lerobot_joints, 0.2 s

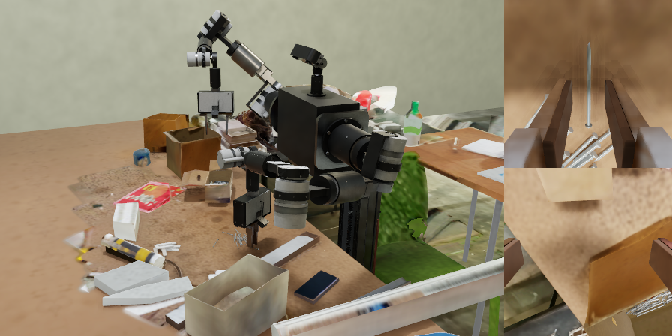R joints 45 63 -17 -109 129 83 7, 289 -307 229, -1 0 -100, 92 -40 -1, 73. L joints -13 65 13 -113 82 -79 -30, 344 268 22, 1 0 -100, 83 56 1, 18. Camera 857 1677 822, -32 -88 -34, -94 34 0
{"right_j1.pos": 44.6, "right_j2.pos": 62.9, "right_j3.pos": -17.1, "right_j4.pos": -109.3, "right_j5.pos": 129.1, "right_j6.pos": 83.5, "right_j7.pos": 7.3, "right_grip.pos": 99, "left_j1.pos": -12.9, "left_j2.pos": 65.2, "left_j3.pos": 12.8, "left_j4.pos": -112.7, "left_j5.pos": 82.1, "left_j6.pos": -78.9, "left_j7.pos": -29.7, "left_grip.pos": 25}

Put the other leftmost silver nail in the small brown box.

{"right_j1.pos": 44.6, "right_j2.pos": 62.9, "right_j3.pos": -17.1, "right_j4.pos": -109.3, "right_j5.pos": 129.1, "right_j6.pos": 83.5, "right_j7.pos": 7.3, "right_grip.pos": 100, "left_j1.pos": -12.6, "left_j2.pos": 65.1, "left_j3.pos": 13.0, "left_j4.pos": -112.9, "left_j5.pos": 82.4, "left_j6.pos": -78.7, "left_j7.pos": -29.9, "left_grip.pos": 24}
